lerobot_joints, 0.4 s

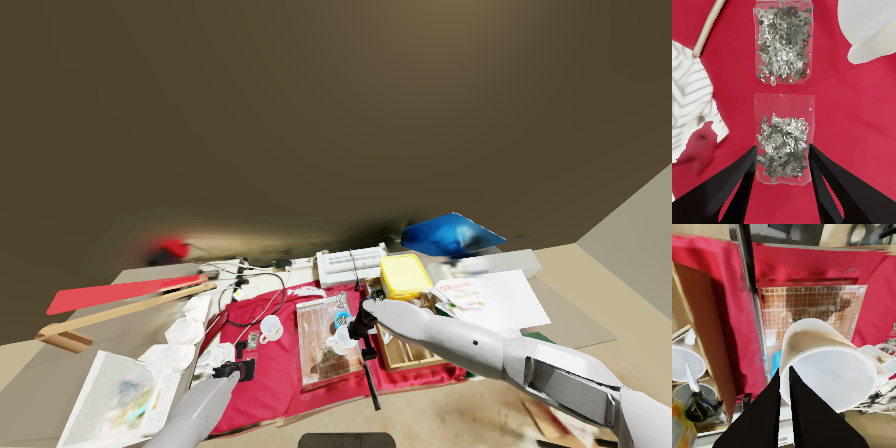R joints -36 -33 78 91 61 39 57, 430 -18 203, -2 17 -99, -19 97 17, 9. L joints -13 37 -20 -72 51 32 -10, 364 430 18, 32 3 -95, 10 -99 1, 53. Torso joints -36. Base. Camera 154 59 1031, 74 0 -67, 0 -100 0
{"right_j1.pos": -36.2, "right_j2.pos": -33.4, "right_j3.pos": 77.7, "right_j4.pos": 91.2, "right_j5.pos": 60.8, "right_j6.pos": 38.6, "right_j7.pos": 57.5, "right_grip.pos": 9, "left_j1.pos": -12.6, "left_j2.pos": 36.9, "left_j3.pos": -20.1, "left_j4.pos": -72.3, "left_j5.pos": 50.7, "left_j6.pos": 31.5, "left_j7.pos": -10.4, "left_grip.pos": 59, "t1.pos": -36.4, "forward.pos": 0.0, "left.pos": 0.0, "turn_left.pos": 0.0}

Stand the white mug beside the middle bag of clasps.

{"right_j1.pos": -36.2, "right_j2.pos": -33.4, "right_j3.pos": 77.7, "right_j4.pos": 91.2, "right_j5.pos": 60.8, "right_j6.pos": 38.6, "right_j7.pos": 57.5, "right_grip.pos": 0, "left_j1.pos": -12.6, "left_j2.pos": 37.1, "left_j3.pos": -20.1, "left_j4.pos": -72.9, "left_j5.pos": 50.8, "left_j6.pos": 31.9, "left_j7.pos": -10.9, "left_grip.pos": 63, "t1.pos": -36.4, "forward.pos": -0.2, "left.pos": 0.0, "turn_left.pos": 0.0}
